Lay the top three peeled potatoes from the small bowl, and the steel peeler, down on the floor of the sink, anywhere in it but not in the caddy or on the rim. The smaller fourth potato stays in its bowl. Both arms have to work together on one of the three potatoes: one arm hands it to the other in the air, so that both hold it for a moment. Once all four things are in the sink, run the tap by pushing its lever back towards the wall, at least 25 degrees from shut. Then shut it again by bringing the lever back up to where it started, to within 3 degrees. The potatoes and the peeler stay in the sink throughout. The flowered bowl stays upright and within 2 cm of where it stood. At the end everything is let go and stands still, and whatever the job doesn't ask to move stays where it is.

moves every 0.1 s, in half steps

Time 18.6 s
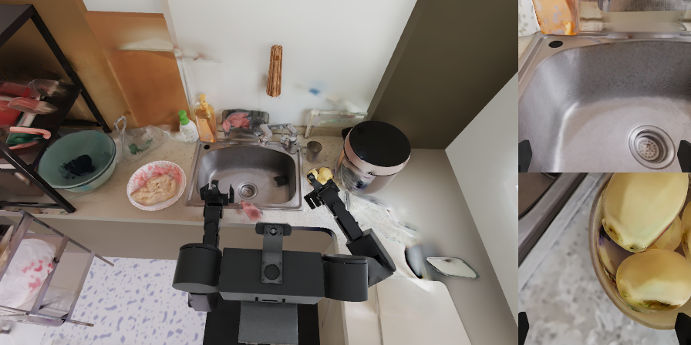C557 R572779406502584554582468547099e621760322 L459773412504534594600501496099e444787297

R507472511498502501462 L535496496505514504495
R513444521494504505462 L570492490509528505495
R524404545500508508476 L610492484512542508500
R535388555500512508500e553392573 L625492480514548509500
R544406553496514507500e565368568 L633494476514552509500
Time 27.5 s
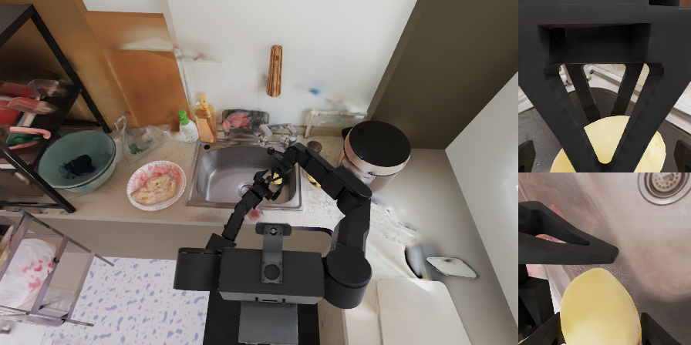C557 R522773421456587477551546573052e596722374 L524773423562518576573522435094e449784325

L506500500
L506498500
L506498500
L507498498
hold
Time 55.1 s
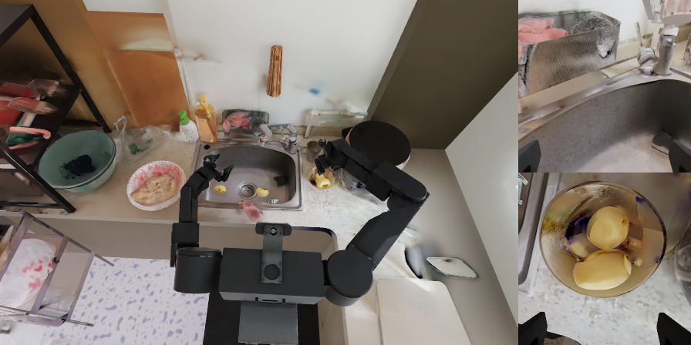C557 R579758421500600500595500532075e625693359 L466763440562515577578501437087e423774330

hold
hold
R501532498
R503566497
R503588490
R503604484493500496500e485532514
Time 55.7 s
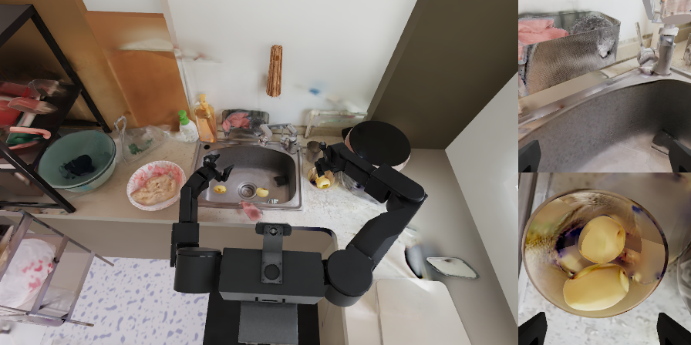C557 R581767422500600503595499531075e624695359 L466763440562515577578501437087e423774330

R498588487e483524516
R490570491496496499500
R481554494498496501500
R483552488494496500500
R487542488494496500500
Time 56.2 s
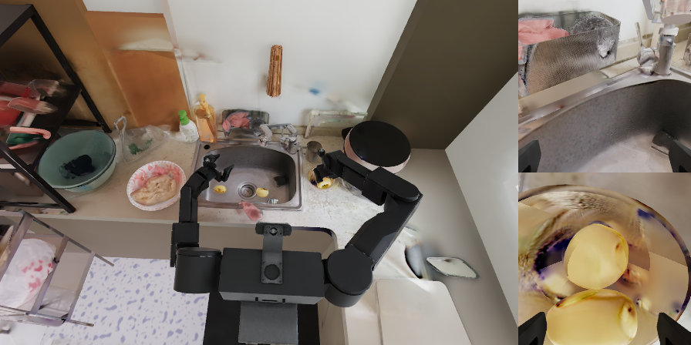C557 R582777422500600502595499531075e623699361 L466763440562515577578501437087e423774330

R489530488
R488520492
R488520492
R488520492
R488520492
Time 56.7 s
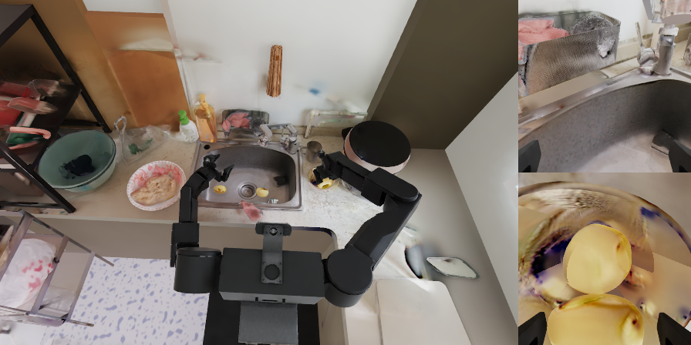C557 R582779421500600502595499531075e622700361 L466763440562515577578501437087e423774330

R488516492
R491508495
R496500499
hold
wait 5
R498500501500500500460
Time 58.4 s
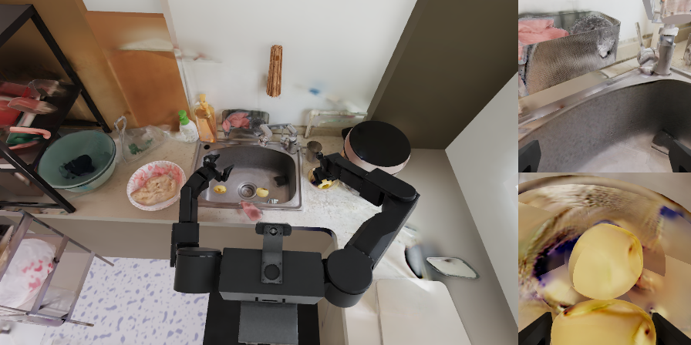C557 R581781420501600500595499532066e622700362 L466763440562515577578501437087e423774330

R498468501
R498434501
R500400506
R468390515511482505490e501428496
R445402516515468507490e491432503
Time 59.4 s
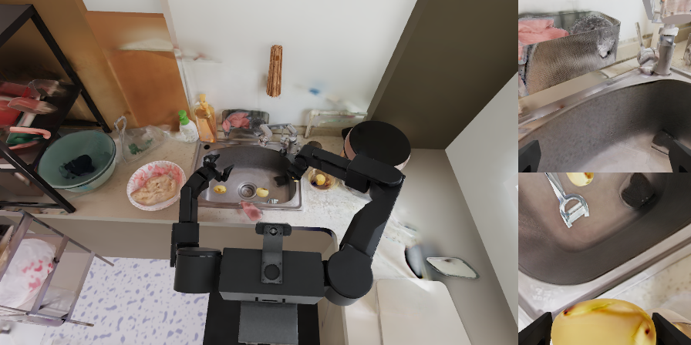C557 R543767423490598514551492586066e607693372 L466763440562515577578501437087e423774330

R401574530517452499490
R441614536514478494490
R471640541512498493490e432596523
R499658544509510492490e440610511
R507658546507518496490
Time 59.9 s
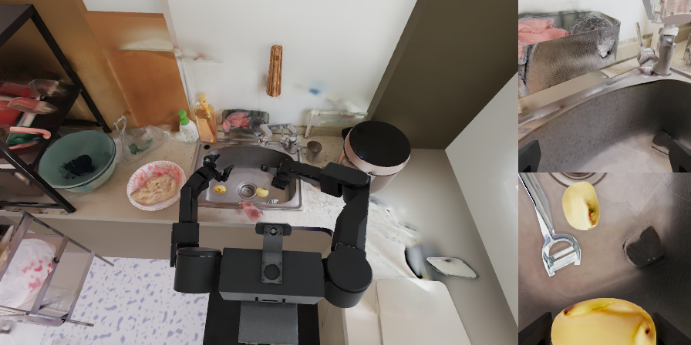C557 R528797431490596526535479591066e588711379 L466763440562515577578501437087e423774330

R503642553512516493490
R503638551513514491490
R512628535509512492490
R525616522504512493490
R531580520502510492490
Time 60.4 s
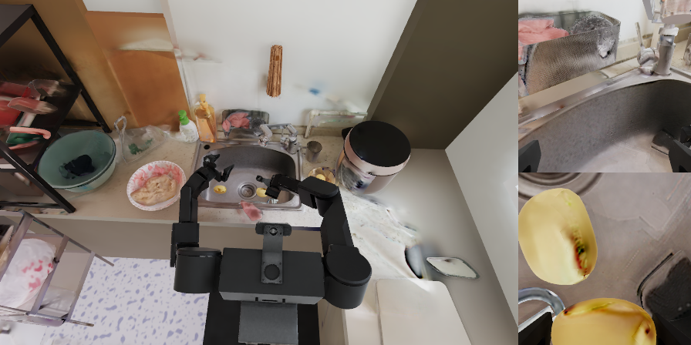C557 R524828437493594533539473588066e568730378 L466763440562515577578501437087e423774330

R533556521502508492490
R526524518503504497490e484520491
R525508514503506497490e501510496
R521502506500508500490
R520502504500506500490
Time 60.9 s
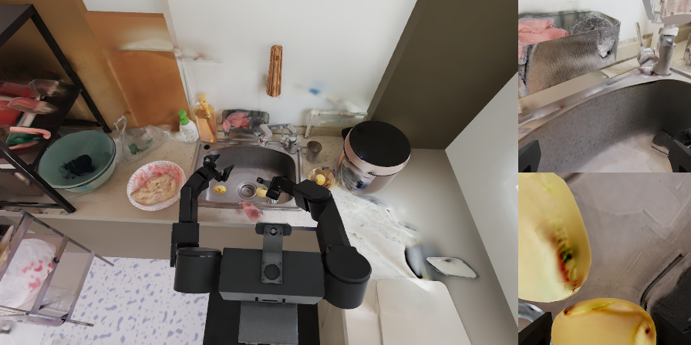C557 R525833439495594534539470587066e562735377 L466763440562515577578501437087e423774330

R519500506
R520502504
R516500503
R516500503
R513500504
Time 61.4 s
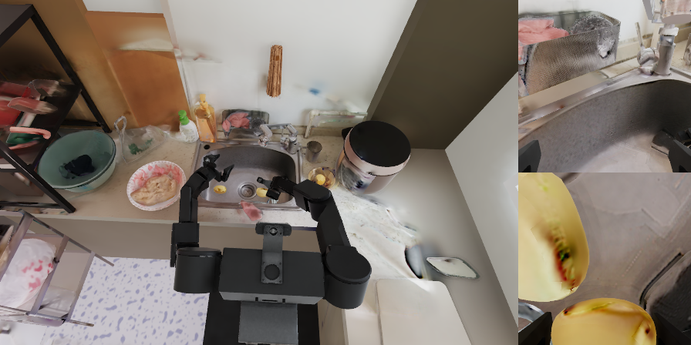C557 R526833439495594534540470587066e562735377 L466763440562515577578501437087e423774330

R513500504
R511500504
R511500504
R510502501
R508500502
R506500502
R506502502
R506502502499500498514
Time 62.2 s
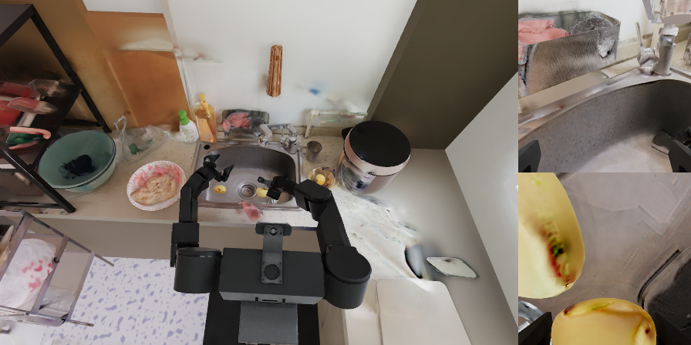C557 R526833439495594534541471587066e563735377 L466763440562515577578501437087e423774330

R506500502501500498514
R506500502501502498513
R492500498
R483500495
R482500497
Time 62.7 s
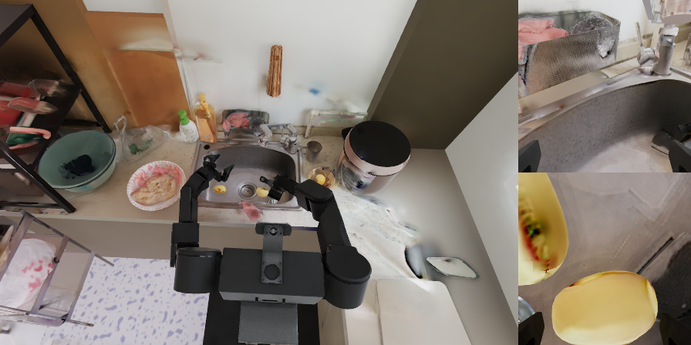C557 R529833440497594534542470586079e564734377 L466763440562515577578501437087e423774330

R485500495
R489460496
R487422496
R482378505509480497500
R492348527521470487500
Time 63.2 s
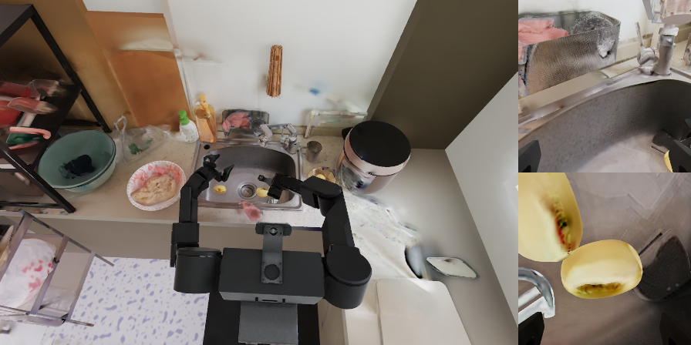C557 R528820438500593536536467587079e571728379 L466763440562515577578501437087e423774330

R486362525529454475500
R479394513533444468500
R481416500530444463500e514440510
R491416503531446461500e517442507
R499410516530450463500
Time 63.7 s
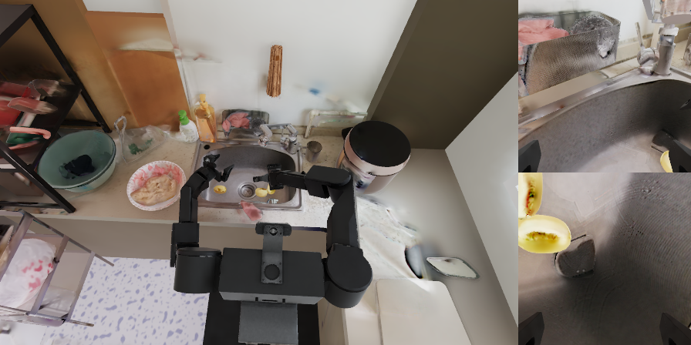C557 R525797442505579561482441578079e576711383 L466763440562515577578501437087e423774330

R504408522531450459500
R518416537530458451500
R530430545526464443500e493458504
R534438559527470439500e484476504
R526440565525478447500
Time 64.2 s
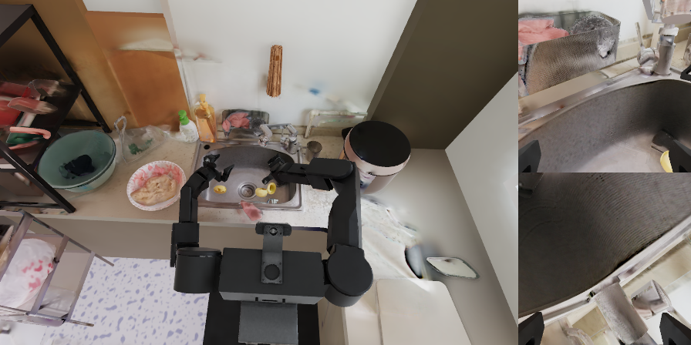C557 R533783451515559579431449551079e574700384 L466763440562515577578501437087e423774330

R531438570526476441500
R533428575530476438500e465476504
R532436566527480446500e481492500
R530456551519488460500
R515466538514488469500
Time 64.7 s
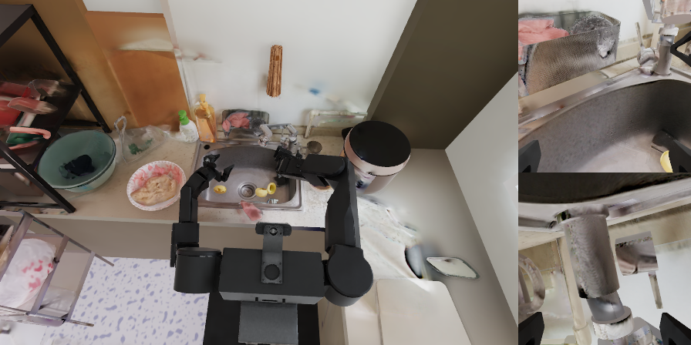C557 R543773464522535591407480530079e568697385 L466763440562515577578501437087e423774330

R508472530512490474500e496504501
R499468523510492486500e504504499
R498482512
hold
hold
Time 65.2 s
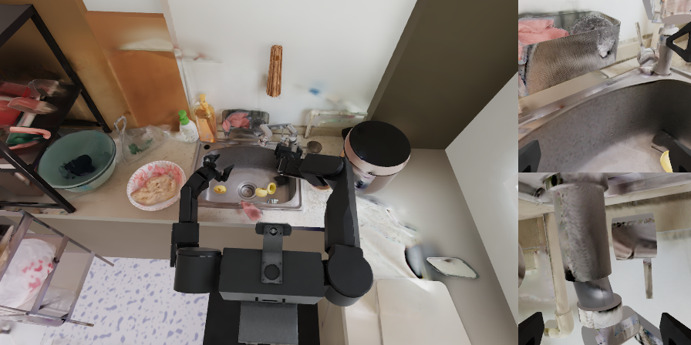C557 R542768468520528594404487524079e566698385 L466763440562515577578501437087e423774330

hold
R504510526499502502518
R505522552499502502518
R508518561505504497511
R494516553e463556497
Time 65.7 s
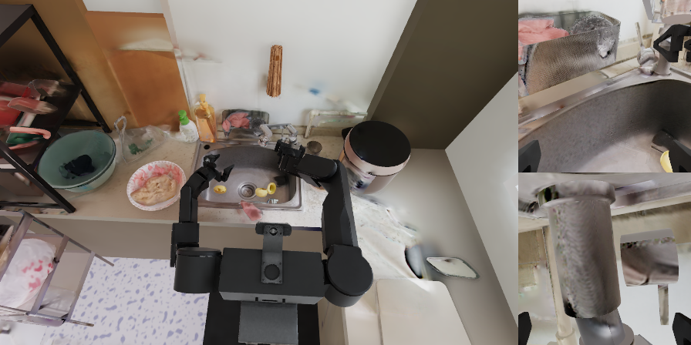C557 R545772475521530593405485526096e563702385 L466763440562515577578501437087e423774330

R490508541e476550495
R499512529500508506500
R497500518
R486488510
R484492504
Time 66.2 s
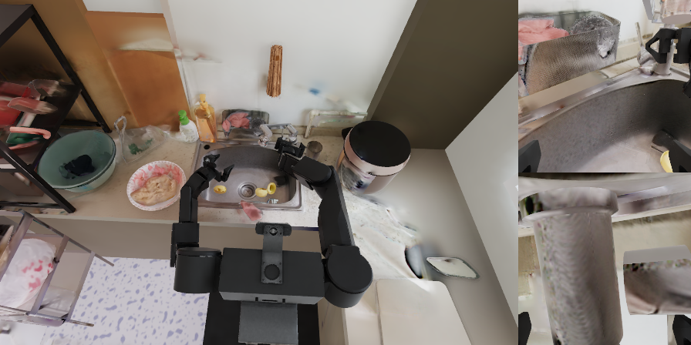C557 R546775481523530593405486528096e559709384 L466763440562515577578501437087e423774330

R482492503
R482492503
R485494502
R491496501
hold
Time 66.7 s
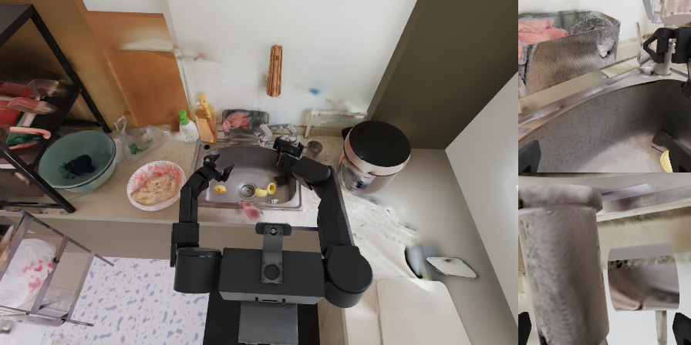C557 R544774481522529593405486527096e558709384 L466763440562515577578501437087e423774330

hold
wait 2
R498502506502498499490
R497504510503496497490
R500512513501498498494
R498516514e489532495
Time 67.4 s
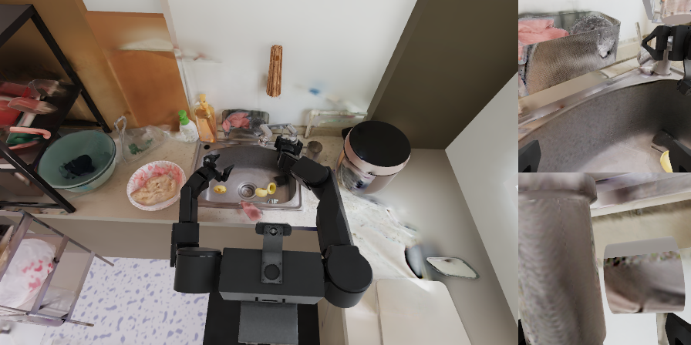C557 R544773484520527594404487524086e556711384 L466763440562515577578501437087e423774330

R497512510e497528495
R498512506498504506500
R495506509
R496506507
R494506505
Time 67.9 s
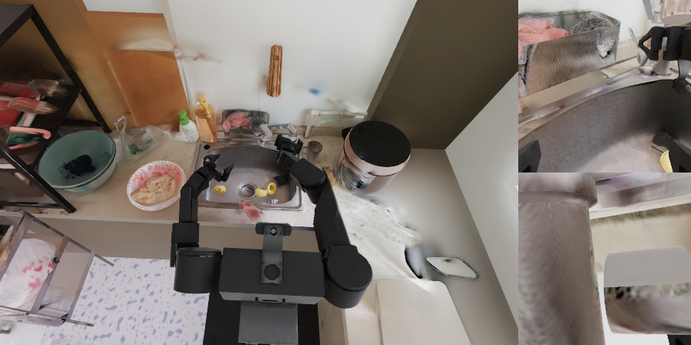C557 R545774486521527594404486526087e554715383 L466763440562515577578501437087e423774330

R494506506e491518495
R493506504e493516496
R492510498498502506500
R491504495
R491500495
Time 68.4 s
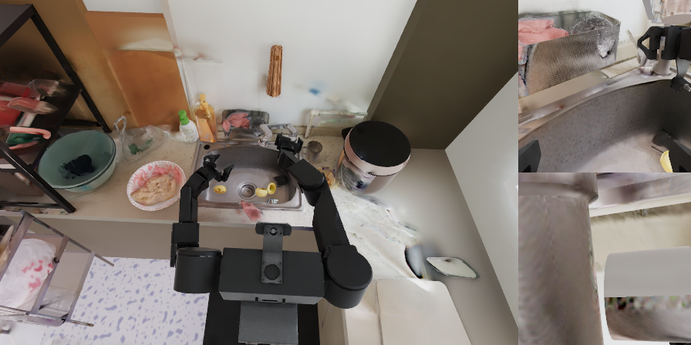C557 R545774487521527594404488525087e553717383 L466763440562515577578501437087e423774330

R491500495
R490502497
R492504498
R494502498
R494502498
R494502498
R492502498
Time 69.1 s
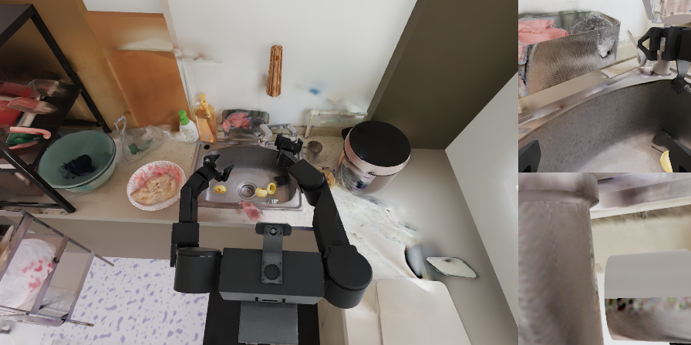C557 R545774487522527594404488526087e553717383 L466763440562515577578501437087e423774330

R492502498
R494508498
R494514500
R496516501
R494510500
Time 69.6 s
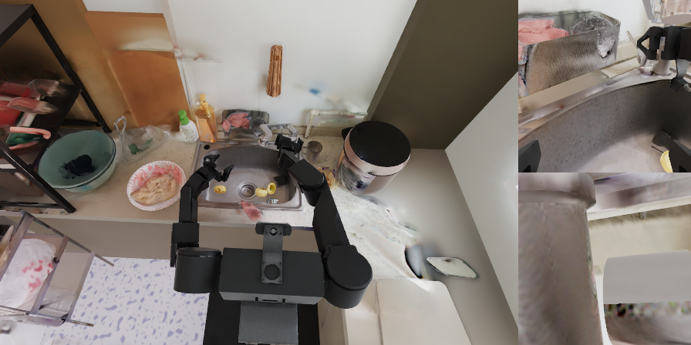C557 R545775488520528594404486525087e553717382 L466763440562515577578501437087e423774330

R492510498
R493504496
R491502495
R490502497
R492502498
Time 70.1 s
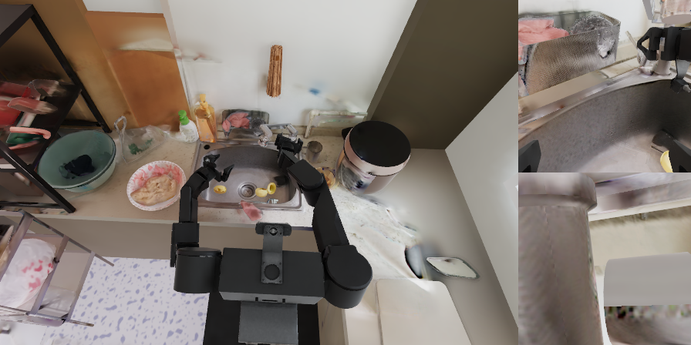C557 R545775488521528594404487526087e553717382 L466763440562515577578501437087e423774330

R492502498
R492502498
R492502498
R494502498
R494502498
R494500500
R482494497497500497513
R473486494494500494513
R472486496497498495508
R484476505
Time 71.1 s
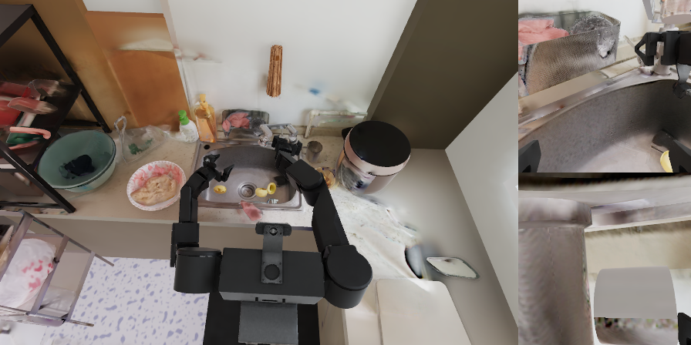C557 R543777485523531592404490527100e551717382 L466763440562515577578501437087e423774330

R491492508500498492500
R495504509498496487500
R500514506499496483500
R504522501499496483500
R504518499499500489500
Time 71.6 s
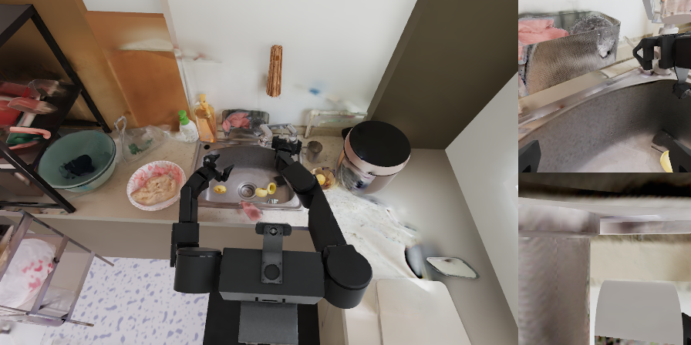C557 R542778487523531592403500524100e546719381 L466763440562515577578501437087e423774330

R507512498500502494500
R505508497e499512498
R505504497
R504504499500504506500
R504502499
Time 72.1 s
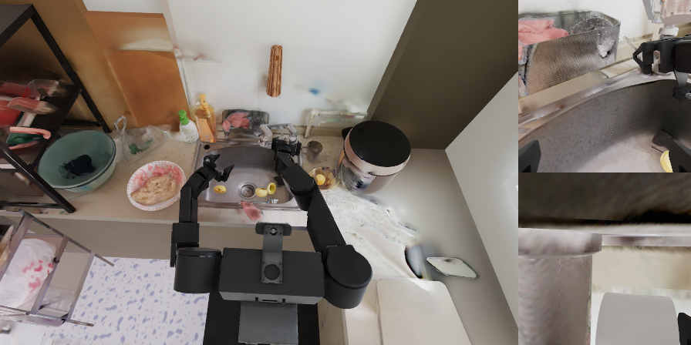C557 R542780486523532592403501524100e545721380 L466763440562515577578501437087e423774330

R506496502
R506496502
R506496502
R504498501
R504498501
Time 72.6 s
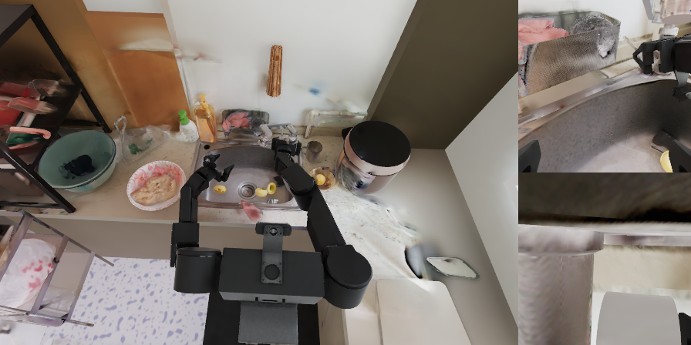C557 R542780486523532592403502524100e545721380 L466763440562515577578501437087e423774330

R506500502500500500494
R508500502500500500494
R508500502501500498488
R504500501500500500488
R500498500501496502488
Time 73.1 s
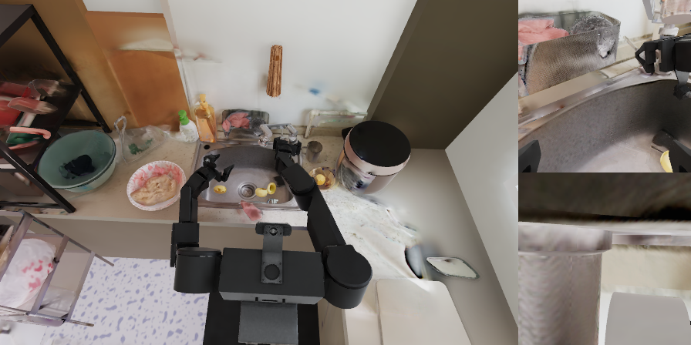C557 R543780486524531592403502524092e547721380 L466763440562515577578501437087e423774330

R501498498502494507494
R494500494502488515494
R494496492500484521494
R495496490499480525504
R495494490499480525500
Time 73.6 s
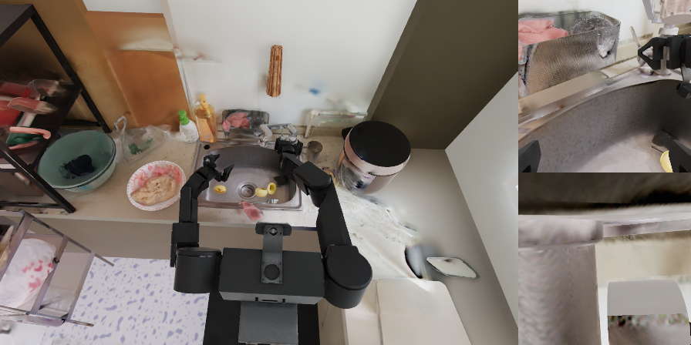C557 R543779486511530595401492515090e560718382 L466763440562515577578501437087e423774330

R497496491498486520500
R498496493499492516504
R499498496499498510500
R499500496498500508500
R499500496498500508500
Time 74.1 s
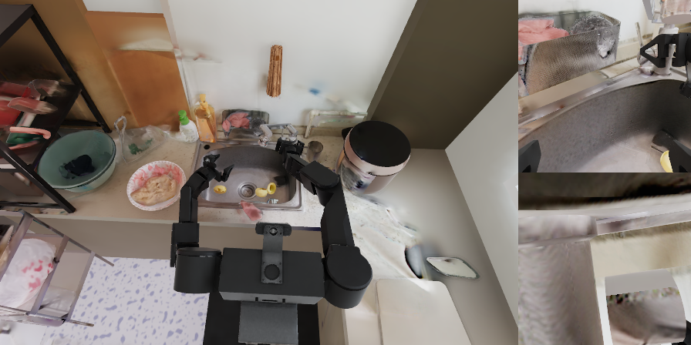C557 R543778485502531595401485507089e567717383 L466763440562515577578501437087e423774330

R499498496498500508500
R499500496498500508500
R499500496498500506500
R499500496500500506500
R499500496500500506500
R499498498499500502514
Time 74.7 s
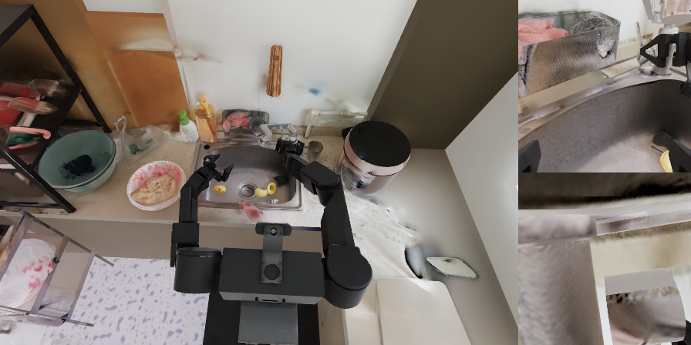C557 R543778485502531595401485507089e567717383 L466763440562515577578501437087e423774330

R500494500501500498508
R502476488502508499505
R510456480503518497500
R497446449502518501500
R503444428504518501500
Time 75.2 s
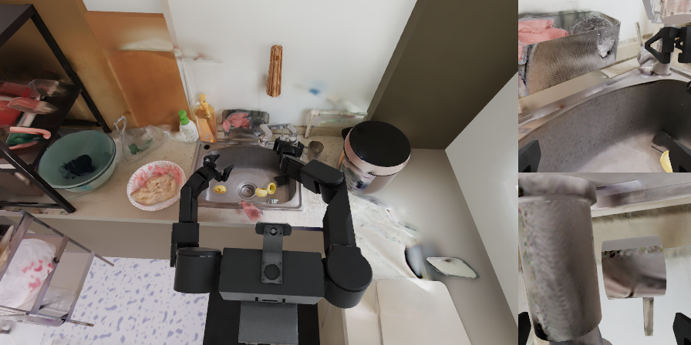C557 R543771478515528595403488519097e571713383 L466763440562515577578501437087e423774330

R502464417501510502500
R500480418499506504500
R497484436499504504500
R500490452
R510500474
